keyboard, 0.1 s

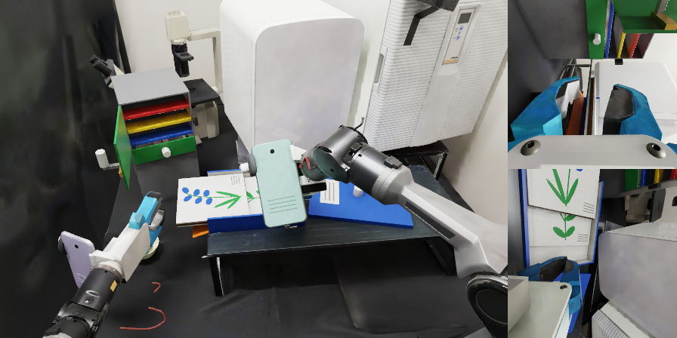R 85 521 627, -20 71 68, -19 -71 68, 0. L -220 567 602, 14 4 99, 1 -100 4, 40. Camera 744, 0 61 79, 100 1 0

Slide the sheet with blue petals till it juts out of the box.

R> a1
